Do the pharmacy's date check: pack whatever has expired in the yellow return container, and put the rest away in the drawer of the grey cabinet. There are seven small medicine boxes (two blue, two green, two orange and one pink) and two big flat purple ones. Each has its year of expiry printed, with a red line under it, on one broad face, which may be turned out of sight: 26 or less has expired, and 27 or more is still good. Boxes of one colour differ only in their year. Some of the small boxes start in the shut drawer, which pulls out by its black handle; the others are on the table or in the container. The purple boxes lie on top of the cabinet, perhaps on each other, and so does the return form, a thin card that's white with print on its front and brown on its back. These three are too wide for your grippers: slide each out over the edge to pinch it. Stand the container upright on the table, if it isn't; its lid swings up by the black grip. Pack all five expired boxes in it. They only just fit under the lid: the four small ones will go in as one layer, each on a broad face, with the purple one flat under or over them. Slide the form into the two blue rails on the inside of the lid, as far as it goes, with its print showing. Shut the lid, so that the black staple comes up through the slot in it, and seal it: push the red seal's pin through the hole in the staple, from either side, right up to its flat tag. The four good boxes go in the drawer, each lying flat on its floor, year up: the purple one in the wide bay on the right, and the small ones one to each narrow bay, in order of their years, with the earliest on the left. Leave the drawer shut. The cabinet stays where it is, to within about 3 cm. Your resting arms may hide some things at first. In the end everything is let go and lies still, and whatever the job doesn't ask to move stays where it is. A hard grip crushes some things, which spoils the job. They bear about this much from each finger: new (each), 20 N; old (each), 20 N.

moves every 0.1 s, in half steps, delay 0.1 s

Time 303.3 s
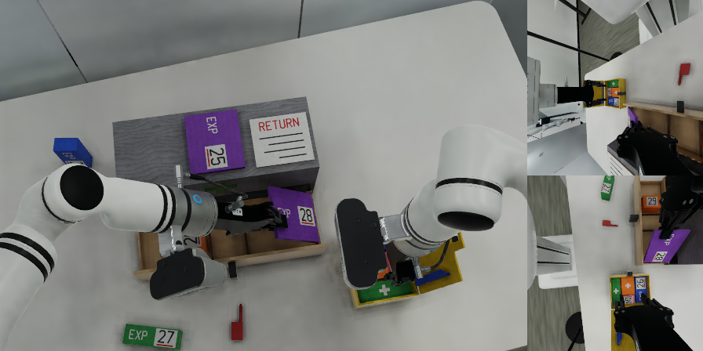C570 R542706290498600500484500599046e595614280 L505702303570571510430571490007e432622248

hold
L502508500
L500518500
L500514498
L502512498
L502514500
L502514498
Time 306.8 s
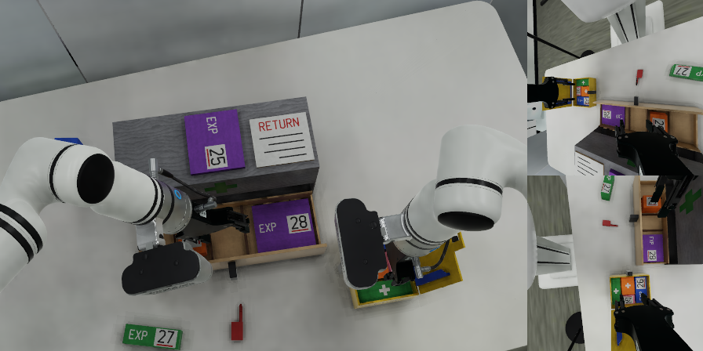C570 R542706290498600500484500599046e595614280 L483707300534594504407535486057e431609254

L475512502499502520500
L481508503499502518500
L472512499498500522500
L476512500498502522500
L484506501498500512500
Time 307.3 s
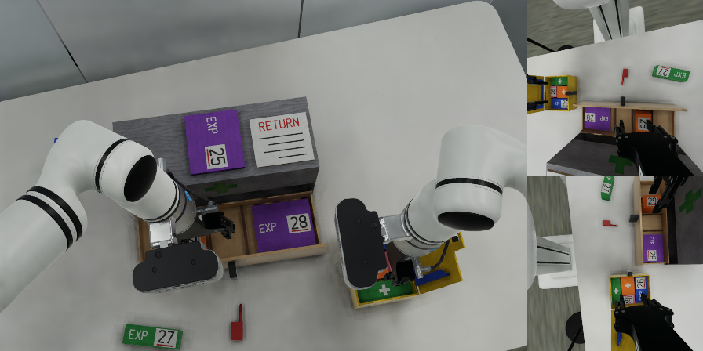C570 R542706290498600500484500599046e595614280 L476711300514599502402514485057e438606258

L490504500499502508500
L486506500498500512500
L488506500498500512500
L492504501498502510500
L487506502501500508500
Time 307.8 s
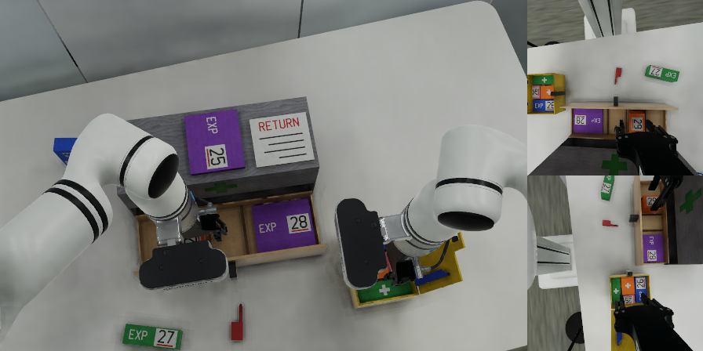C570 R542706290498600500484500599046e595614280 L473712299507600500401507486057e442606259

L490506500501500508500e510512500
L488504500498500510500e512514500
L494504499
hold
hold
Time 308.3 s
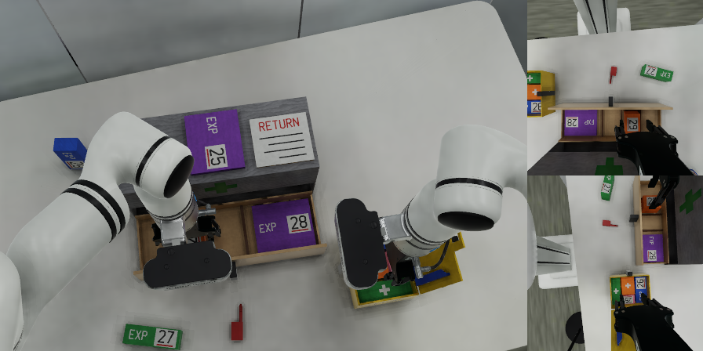C570 R542706290498600500484500599046e595614280 L471713299500600500401500486057e446608259

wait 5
L500512500
L500522498
L501524496
L498516498
L498514498
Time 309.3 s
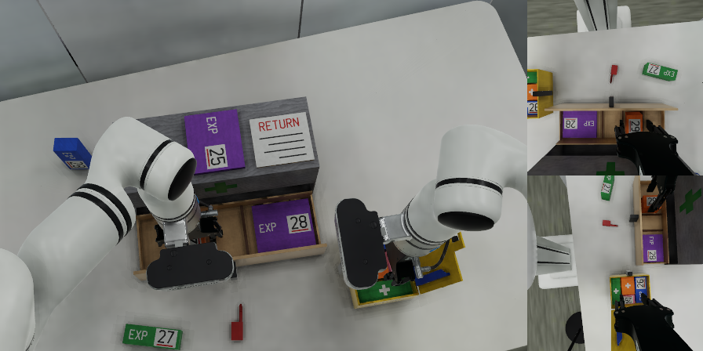C570 R542706290498600500484500599046e595614280 L471716300500600500401500486057e447610259

L498514498
L498514498
L498514498
L498516498
L498512498
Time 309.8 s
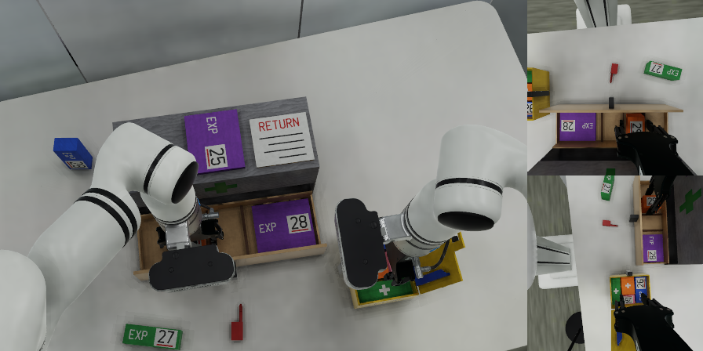C570 R542706290498600500484500599046e595614280 L471719300500600500401500486057e448612259

L498506498500500500494
L498504500500500500494
L498502500500500500488
L498502498500500500488
L498502498500500500488
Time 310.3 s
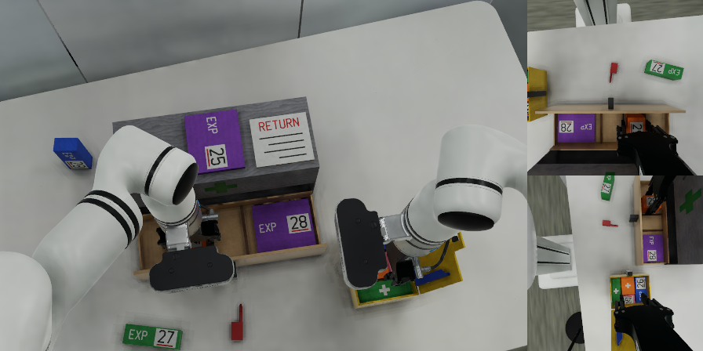C570 R542706290498600500484500599046e595614280 L471720299500600500401500486044e449613258

L498500500500500500491
L500500500500500500494
L500500500500500500495
L500500500500500500495
L500500500500500500505
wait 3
L502484500
L504468501
